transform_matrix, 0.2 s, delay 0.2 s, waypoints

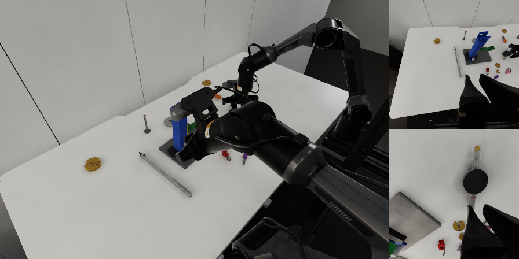R 363 -154 51, 0 -1 -100, -62 -79 0, 24. L 223 257 291, 64 -9 -76, -11 -99 3, 26. Camera -30 517 686, 50 -52 -69, -72 -69 0
right matrix: 0.788 -0.615 0.005 0.363 -0.615 -0.788 -0.007 -0.154 0.008 0.002 -1.000 0.051; gripper: 0.024
left matrix: 0.761 -0.108 0.640 0.223 -0.064 -0.994 -0.091 0.257 0.646 0.028 -0.763 0.291; gripper: 0.026

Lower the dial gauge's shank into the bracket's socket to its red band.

right matrix: 0.791 -0.612 0.008 0.363 -0.612 -0.791 -0.001 -0.154 0.007 -0.004 -1.000 0.038
left matrix: 0.761 -0.106 0.640 0.223 -0.060 -0.994 -0.093 0.257 0.646 0.033 -0.762 0.291; gripper: 0.027
